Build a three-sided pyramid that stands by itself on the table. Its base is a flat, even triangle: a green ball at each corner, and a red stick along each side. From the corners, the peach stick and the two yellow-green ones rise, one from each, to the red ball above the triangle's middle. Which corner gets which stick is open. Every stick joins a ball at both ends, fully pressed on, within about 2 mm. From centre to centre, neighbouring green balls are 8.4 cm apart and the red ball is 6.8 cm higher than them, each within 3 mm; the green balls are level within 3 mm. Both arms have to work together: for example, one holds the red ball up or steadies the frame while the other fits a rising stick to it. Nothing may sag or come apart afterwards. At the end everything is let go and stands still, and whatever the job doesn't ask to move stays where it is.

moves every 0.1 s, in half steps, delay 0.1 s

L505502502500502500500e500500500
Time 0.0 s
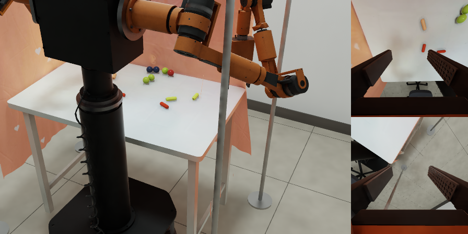C534 R556704598500600499598501521072e584680559 L397717731498600499589501455072e368689688

L523512501501510497500e503502496
L548522504501520493500e506504494
L572530503499528489500e511504494
L593538501500534487500e514504493
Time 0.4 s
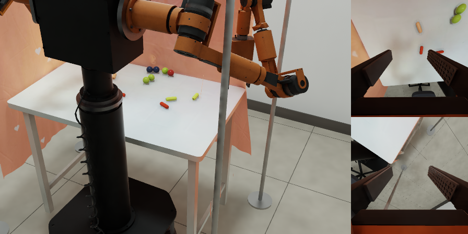C534 R556704598500600499598501521072e584680559 L405720733503600499582497444072e370689688

L614544497500540482500e518504491
L629548488500546479500e519504490
L642552477501548477500e521504489
L651554465501550472500e524504485
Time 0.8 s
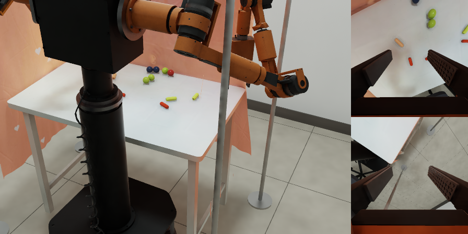C534 R556704598499600499598501521072e584680559 L432729731518598497558487420072e374689687

L657554455500550470500e527504486
L659554445502548470500e527502486
L656552436504546469500e527502486
L651548427504544469500e528502485
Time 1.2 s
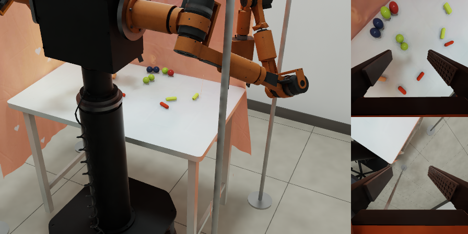C534 R556704598499600499598501521072e584680559 L466740721537592489521480404072e379689684

L643544424504540469500e530500484
L634540424506536468500e527502483
L622536427506530469500e526502484
L608534431507526471500e524500485
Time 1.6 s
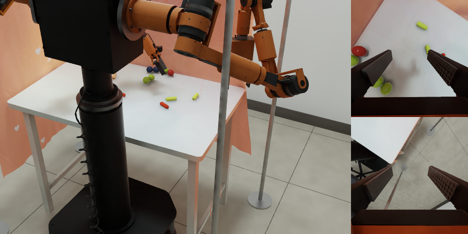C534 R556704598499600499598501521072e584680559 L495748707554582481490484402072e385689682

L596530438509522475500e522500486
L580526446508518477500e522500486
L568524453509514479500e518502486
L555520462509510482500e514502488
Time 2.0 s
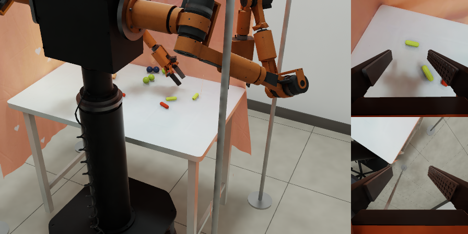C534 R556704598499600499598501521072e584680559 L512753696564573478474494404072e390689680

L540518470507508487500e512500489
L529514478504504491500e510500493
L517508484502502495500e506500494
L504504491e503500496
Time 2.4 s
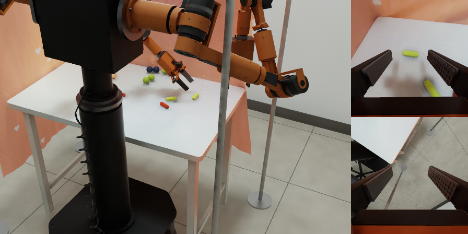C534 R556704598499600499598501521072e584680559 L519755693569569479471500404072e391689678

L501504493
L500504496
L500504496
L501504493
L501504493
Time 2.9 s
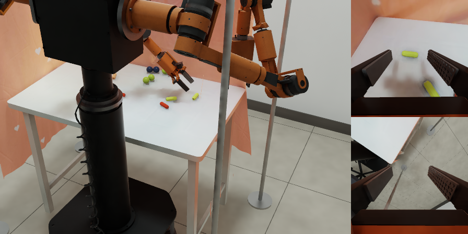C534 R556704598499600499598501521072e584680559 L519755692569569478470500404072e393688678

L499502494
L500502496
L500504496
L499504494
L499504494
L500504496
L499504494
L499504494
L504510495e507498496
L516524496e524490494
L528540492e540482490
L530546489e549476485
L527542486e544478486
